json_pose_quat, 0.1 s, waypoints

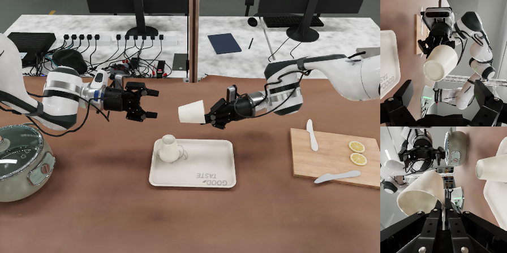R 510 -26 189, -39 92 -2, -3 -3 -100, 7. L 521 123 244, -3 -99 -13, 3 -13 99, 88. Camera -208 6 874, 71 1 -71, 2 -100 0
{"right": {"position": [0.510, -0.026, 0.189], "rotation": [0.684, -0.702, -0.127, 0.151], "gripper": 0.007}, "left": {"position": [0.521, 0.123, 0.244], "rotation": [0.661, 0.750, 0.003, -0.023], "gripper": 0.088}}

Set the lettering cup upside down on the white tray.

{"right": {"position": [0.527, -0.020, 0.213], "rotation": [0.744, -0.643, -0.137, 0.121], "gripper": 0.000}, "left": {"position": [0.525, 0.066, 0.252], "rotation": [0.709, 0.706, 0.006, 0.005]}}
